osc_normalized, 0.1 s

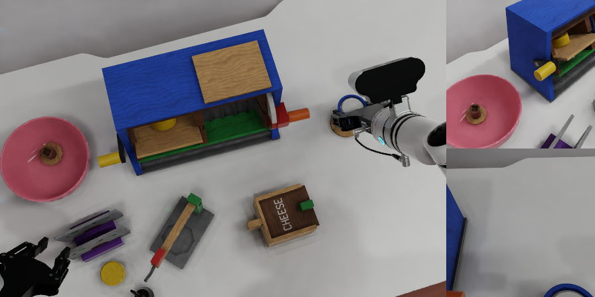R 435 -251 62, 52 0 -85, 1 -100 0, 50. L 333 270 166, 50 -44 -74, -65 -76 2, 31. Camera 179 64 947, 28 -9 -96, -30 -95 0

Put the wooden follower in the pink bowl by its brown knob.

[-0.005, -0.001, -0.004, 0.000, 0.000, 0.000, -0.22, 0.000, 0.000, 0.000, 0.000, 0.000, 0.000, -0.01]
